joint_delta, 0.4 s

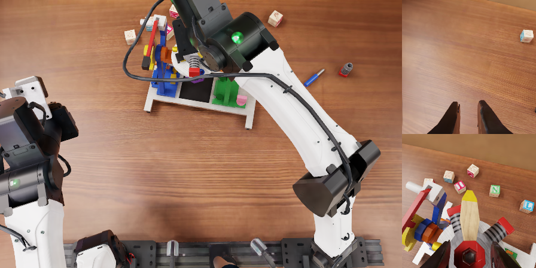R joints 38 119 130 -58 16 17, 451 48 296, 67 19 -71, 25 -97 -2, 33. L joints 17 55 50 -33 0 -1, 297 347 241, 76 24 -61, 30 -95 1, 16. Camera 37 35 886, 30 0 -95, -1 -100 -1

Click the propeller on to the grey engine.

R499506523486496496499 L500500500500500500501
